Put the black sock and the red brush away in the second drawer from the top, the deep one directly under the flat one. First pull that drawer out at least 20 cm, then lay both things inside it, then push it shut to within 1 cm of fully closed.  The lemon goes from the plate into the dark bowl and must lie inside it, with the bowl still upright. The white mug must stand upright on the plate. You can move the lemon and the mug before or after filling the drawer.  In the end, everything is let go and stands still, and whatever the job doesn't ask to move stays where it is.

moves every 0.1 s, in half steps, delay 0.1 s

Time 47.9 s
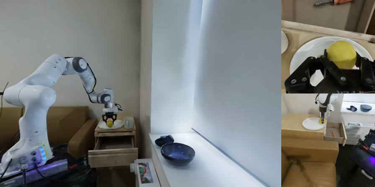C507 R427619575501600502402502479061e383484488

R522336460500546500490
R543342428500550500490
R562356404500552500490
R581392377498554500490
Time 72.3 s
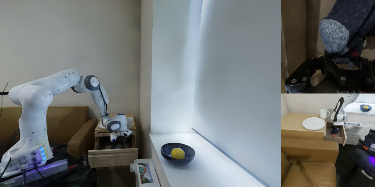C507 R465671535507600502479500598059e404517491

R505504515
R503500508
R502498502
hold
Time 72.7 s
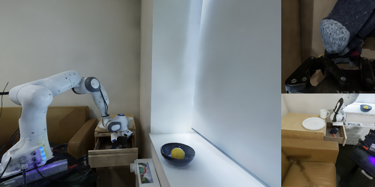C507 R466672538507600504480498598059e405519491

R496498496
R496498496
R496498496
R496498496
R498496498
R498496498
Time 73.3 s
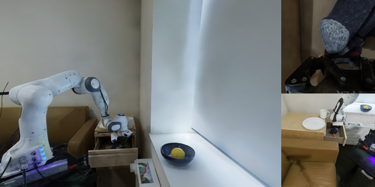C507 R466672538506600503480498598059e405519491

R498496498
R500496498
R500496498
R500496498
R500496498
R500496498
R500496498
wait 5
R498500498500502500531
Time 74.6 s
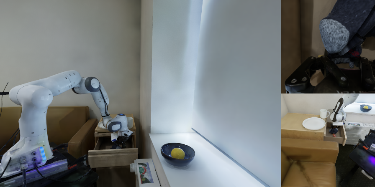C507 R466672538506600503480498598059e405519491

R498500498500500500531
R498500498500500500531
R498500498500500500522
R500498500500500500513
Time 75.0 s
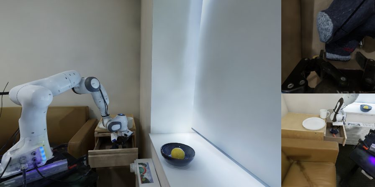C507 R466672537506600503480498598082e405519491

hold
hold
hold
hold
